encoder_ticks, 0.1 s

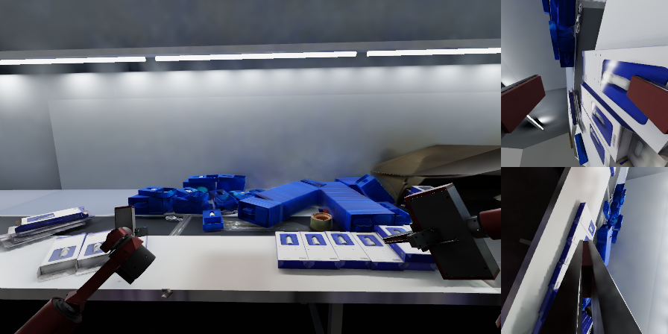R joints 165 -77 -73 -105 46 130 -100, 558 -315 176, 71 50 -50, 41 29 87, 0. L joints -138 -87 128 -91 24 86 40, 808 389 83, 88 32 -36, -34 -13 -93, 91. Torso joints 234. Base. Camera 70 0 432, 98 -1 -18, -1 -100 -1
3928,1169,1218,849,2569,3531,906,0,478,1060,3507,1014,2326,3027,2499,91,234,0,0,2048

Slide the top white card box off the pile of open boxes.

3928,1169,1218,849,2569,3531,906,0,483,1058,3512,1000,2331,3041,2499,92,234,0,0,2048
